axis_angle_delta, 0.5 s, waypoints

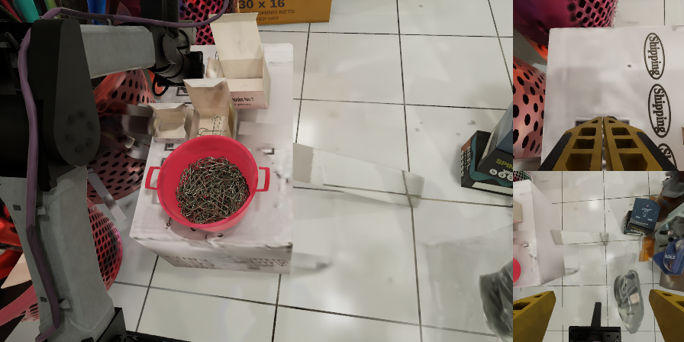R 273 -272 310, 46 1 -89, 1 -100 -1, 94. L 556 271 13, 55 6 -83, 10 -99 0, 0. Camera 65 3 547, 45 14 -88, 15 -99 -8

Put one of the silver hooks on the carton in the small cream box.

right position: 0.0 0.0 0.0
left position: -1.0 0.0 6.1; rotation: 0.31 -0.53 0.79 6.3; gripper: 0.0
